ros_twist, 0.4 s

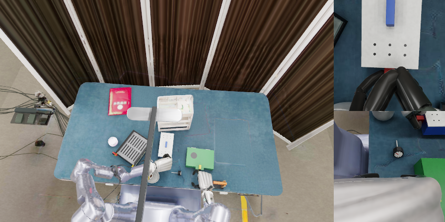R 216 -190 57, 11 68 -73, 99 -7 9, 40, tips -15 94 118, -32 124 143, -31 74 86, -43 74 67, -58 71 57. L 322 -12 35, 33 8 -94, 0 -100 -9, 15, tips 18 98 112, 43 109 139, 34 77 77, 47 83 63, 62 81 51. Camera 10 -39 1320, 45 3 -89, 8 -100 1

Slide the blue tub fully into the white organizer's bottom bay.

right_twist: {linear: {x: 0.000, y: 0.000, z: 0.000}, angular: {x: 0.00, y: 0.00, z: 0.00}}
right_gripper: {position: 0.045}
right_thumb: {thumb_x: 0.000, thumb_y: 0.000, thumb_z: 0.000}
right_index: {index_x: 0.000, index_y: 0.000, index_z: 0.000}
right_middle: {middle_x: 0.000, middle_y: 0.000, middle_z: 0.000}
right_ring: {ring_x: 0.000, ring_y: 0.000, ring_z: 0.000}
right_little: {little_x: 0.000, little_y: 0.000, little_z: 0.000}
left_twist: {linear: {x: 0.026, y: -0.056, z: -0.011}, angular: {x: -0.01, y: -0.04, z: 0.17}}
left_gripper: {position: 0.000}
left_thumb: {thumb_x: 0.000, thumb_y: 0.000, thumb_z: 0.000}
left_index: {index_x: 0.000, index_y: 0.000, index_z: 0.000}
left_middle: {middle_x: 0.000, middle_y: 0.000, middle_z: 0.000}
left_ring: {ring_x: 0.000, ring_y: 0.000, ring_z: 0.000}
left_little: {little_x: 0.000, little_y: 0.000, little_z: 0.000}
